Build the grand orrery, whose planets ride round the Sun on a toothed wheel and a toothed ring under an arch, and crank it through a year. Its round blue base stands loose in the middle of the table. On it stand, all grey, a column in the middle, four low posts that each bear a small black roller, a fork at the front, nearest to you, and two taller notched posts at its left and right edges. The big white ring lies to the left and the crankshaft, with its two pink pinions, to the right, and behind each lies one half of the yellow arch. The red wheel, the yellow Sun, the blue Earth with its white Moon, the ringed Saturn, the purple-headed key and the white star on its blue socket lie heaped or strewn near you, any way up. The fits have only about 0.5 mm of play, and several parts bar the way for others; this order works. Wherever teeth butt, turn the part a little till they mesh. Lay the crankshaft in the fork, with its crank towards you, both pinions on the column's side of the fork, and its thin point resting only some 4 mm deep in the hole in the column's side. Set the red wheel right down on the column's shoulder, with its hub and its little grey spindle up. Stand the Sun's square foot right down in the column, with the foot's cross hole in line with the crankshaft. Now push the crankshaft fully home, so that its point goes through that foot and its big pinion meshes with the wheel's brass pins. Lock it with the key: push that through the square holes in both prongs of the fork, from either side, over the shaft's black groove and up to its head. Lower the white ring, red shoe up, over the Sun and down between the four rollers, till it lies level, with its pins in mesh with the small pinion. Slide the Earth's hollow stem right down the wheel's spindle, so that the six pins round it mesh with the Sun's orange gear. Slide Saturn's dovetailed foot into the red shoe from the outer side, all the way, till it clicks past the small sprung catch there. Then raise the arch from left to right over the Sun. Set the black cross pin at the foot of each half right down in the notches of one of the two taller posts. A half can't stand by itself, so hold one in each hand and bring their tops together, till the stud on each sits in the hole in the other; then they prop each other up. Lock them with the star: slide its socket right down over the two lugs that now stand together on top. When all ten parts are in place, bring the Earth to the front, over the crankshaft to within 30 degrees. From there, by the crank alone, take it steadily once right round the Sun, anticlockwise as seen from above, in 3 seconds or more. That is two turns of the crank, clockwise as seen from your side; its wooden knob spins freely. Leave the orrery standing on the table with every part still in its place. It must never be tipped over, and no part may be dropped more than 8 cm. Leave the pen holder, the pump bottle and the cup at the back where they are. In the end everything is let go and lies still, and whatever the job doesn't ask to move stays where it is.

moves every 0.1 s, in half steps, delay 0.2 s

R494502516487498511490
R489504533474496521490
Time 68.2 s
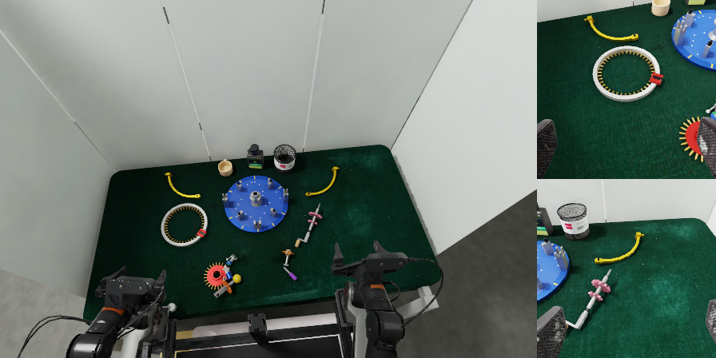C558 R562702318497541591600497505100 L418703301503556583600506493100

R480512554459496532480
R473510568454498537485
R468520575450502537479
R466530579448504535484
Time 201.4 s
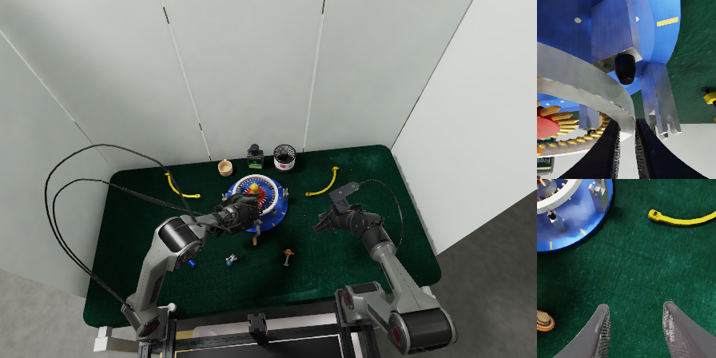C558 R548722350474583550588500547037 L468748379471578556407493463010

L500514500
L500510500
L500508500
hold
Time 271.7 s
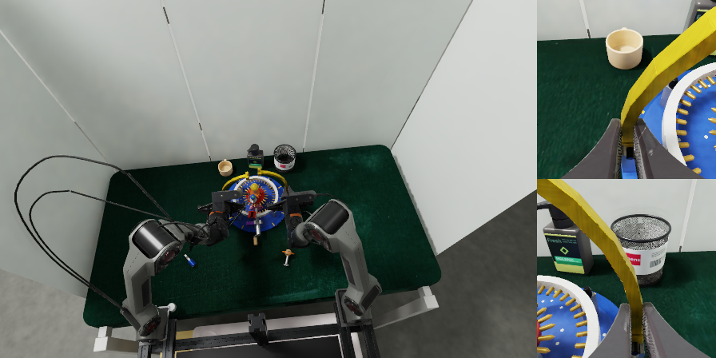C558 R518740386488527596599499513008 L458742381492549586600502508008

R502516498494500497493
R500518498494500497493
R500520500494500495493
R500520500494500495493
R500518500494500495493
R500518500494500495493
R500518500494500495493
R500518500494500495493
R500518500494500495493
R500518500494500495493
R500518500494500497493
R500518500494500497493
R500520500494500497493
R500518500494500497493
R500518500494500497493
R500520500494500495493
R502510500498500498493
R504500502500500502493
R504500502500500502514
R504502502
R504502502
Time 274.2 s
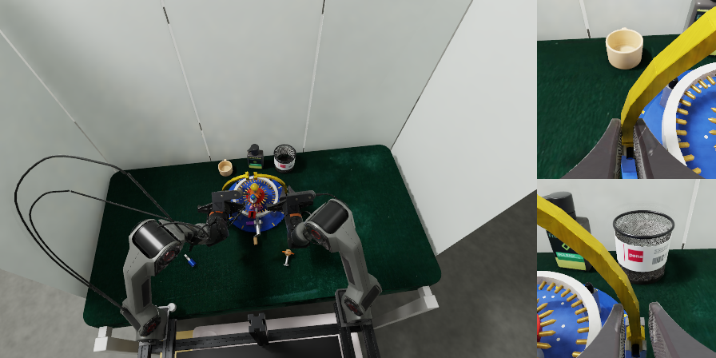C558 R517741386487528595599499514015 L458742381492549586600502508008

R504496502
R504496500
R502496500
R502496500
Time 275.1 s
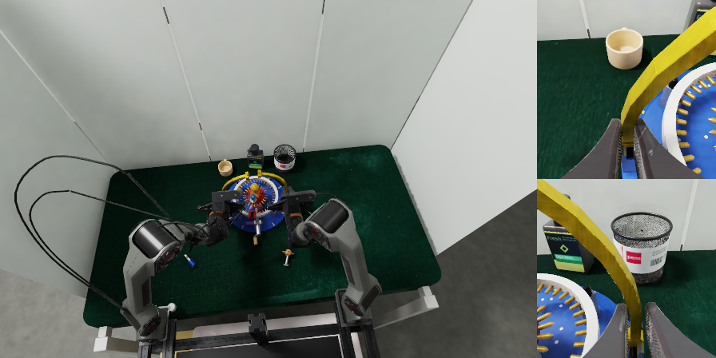C558 R518741386487527595599499514012 L458742381492549586600502508008

R499504506484500498500
R497504506482500498500
R495504506480500496500
R495506506480498496500
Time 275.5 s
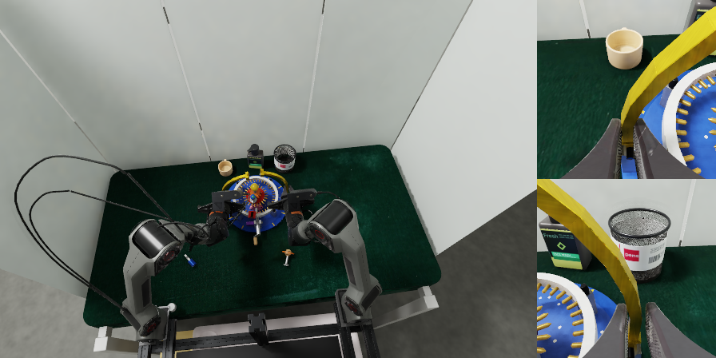C558 R518741387488532594599500513012 L458742381492549586600502508008

R494506503486498497488
R494504501490498499488
R494504501494498499492
R494504501496496498492
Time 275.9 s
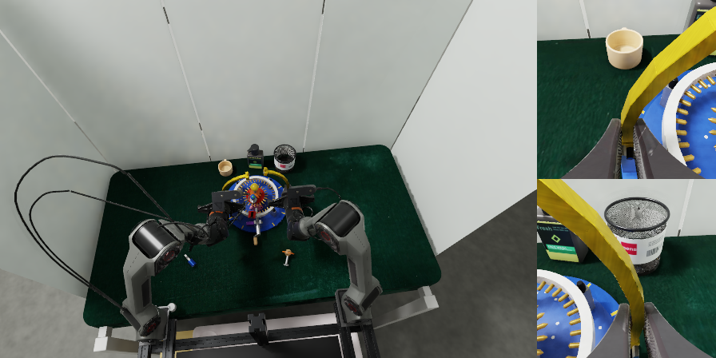C558 R519741388489539591599500511009 L458742381492549586600502508008

R494504501496496498492
R494504501
R494504499
R494504499
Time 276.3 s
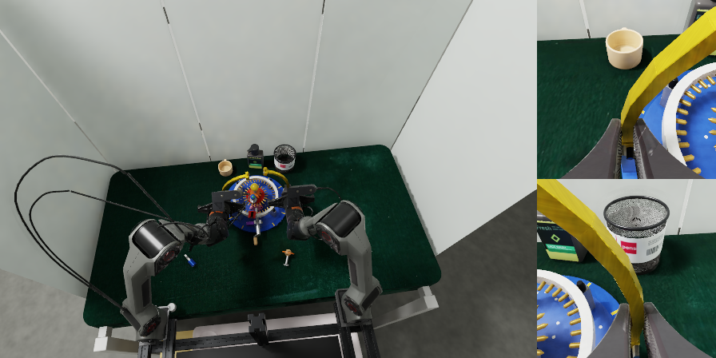C558 R519741388489540591599501511009 L458742381492549586600502508008

R494504499
R496502500
R496502500
R496502500
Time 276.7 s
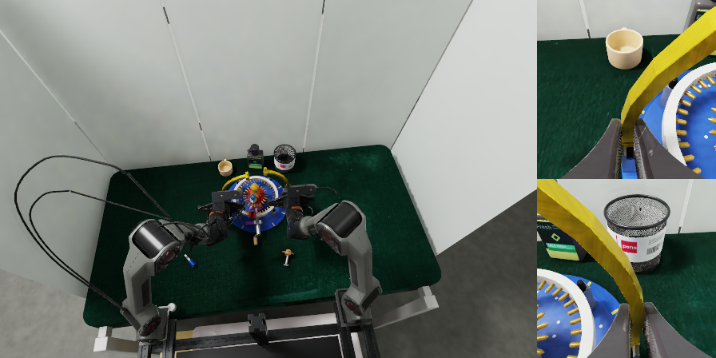C558 R519741388489541591599501512009 L458742381492549586600502508008

R496502500
R496502500
R496502500
R496502500
R496502500
R496502500
R492504499501498494492 L500500500498500502492
R490504497501498490492 L500500500497500506492
R488504497503498486492 L502500500499500508492
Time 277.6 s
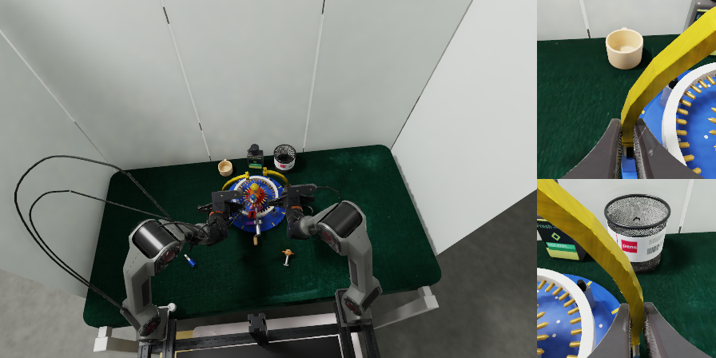C558 R518741388489541591599500512009 L458742381492550586600502508008

R490504497504498484492 L502500500499500508492
R490504497504498484492 L502502500499500508492
R492504497504498484492 L502504498499500510492
R492504497504498484492 L502502498499500508492
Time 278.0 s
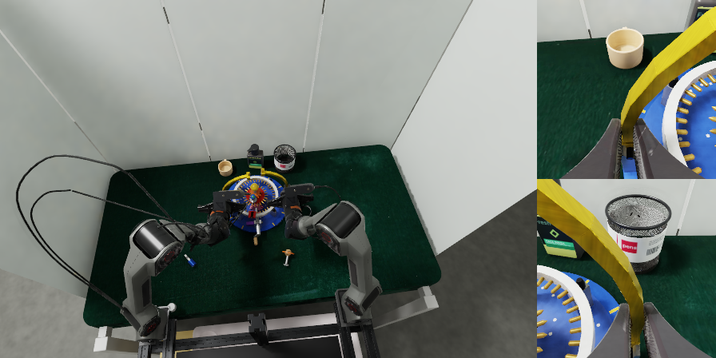C558 R518741388491541591599495512009 L458742381490550586600505508008

R492504497506498484492 L502504498497500508492
R492504497506498483492 L502502498497500506492
R492504497506500483492
R492504497503500486492 L500502498500500504492
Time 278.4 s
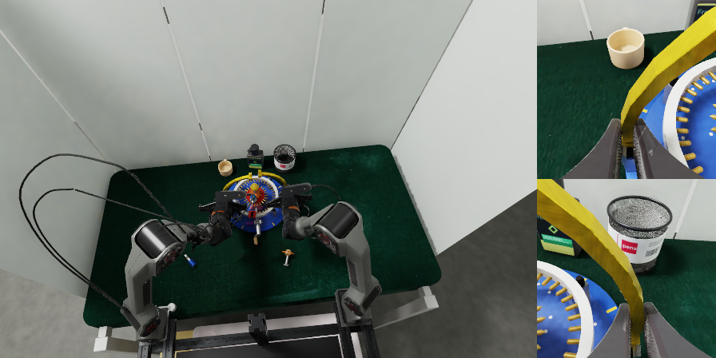C558 R517741387494541591598487513009 L459742381488550586599510508008

R494504497503500488492
R494506497503500492492 L500502498500500504492
R494504497503500494492
R494504497503500494492 L502502498500500504492
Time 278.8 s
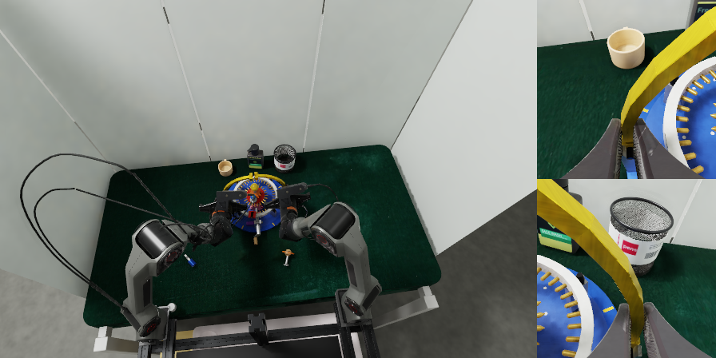C558 R517741387496540592597479513009 L459742381487550586599512508008

R494506497 L500502500500500504492
R494506497503500494492 L500502500499500506492
R494504497503500494492
R494504497503500494492
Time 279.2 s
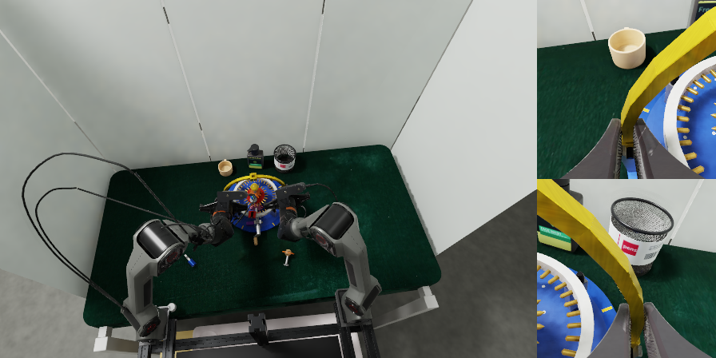C558 R516741387497539592596476513009 L459742381486549586599513509008

R496504498501500494492
R496504500501498494492
R496504500501498494492
R496504500
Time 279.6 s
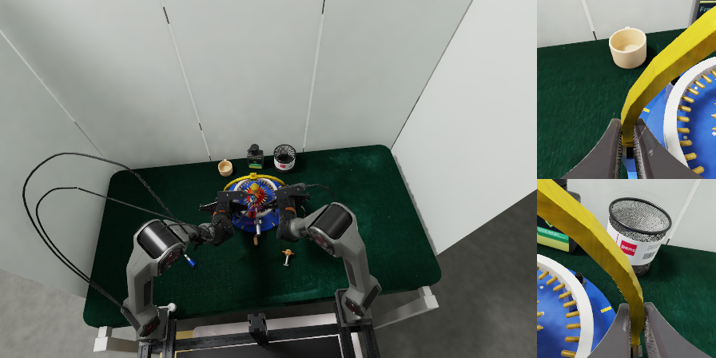C558 R516741387499539592596476512009 L459742381486550586599513509008

R496504500
R496504500
R496504500
R496504498
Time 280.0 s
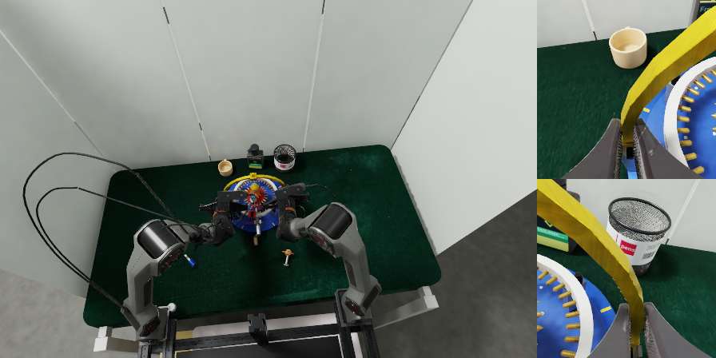C558 R516741387499539592596476511009 L459742381485549586599513509008

R496504500
R496504500
R496504500
R494504497501496494492
R496502500501496494516 L500500500498500502514
R498500502500498496516 L500500500500500502509
R498492480500498496512 L502486482500498498505
R501482456 L501452470509492489500
